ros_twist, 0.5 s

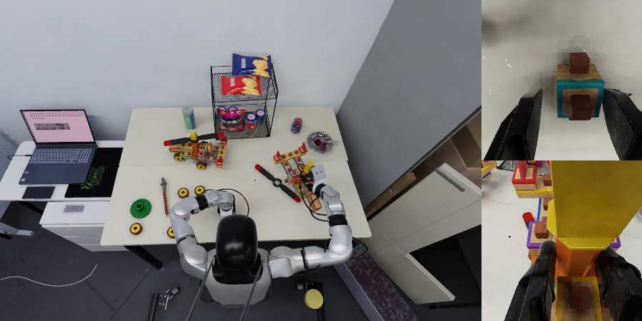R 362 -287 213, 81 30 -50, 35 -94 0, 28. L 262 50 27, 0 1 -100, -1 100 1, 45. Camera -157 8 1169, 53 -2 -85, -1 -100 2

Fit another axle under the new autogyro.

right_twist: {linear: {x: 0.000, y: 0.000, z: 0.000}, angular: {x: 0.00, y: 0.00, z: 0.00}}
right_gripper: {position: 0.000}
left_twist: {linear: {x: -0.039, y: 0.048, z: 0.064}, angular: {x: -0.26, y: 0.12, z: 0.37}}
left_gripper: {position: 0.070}
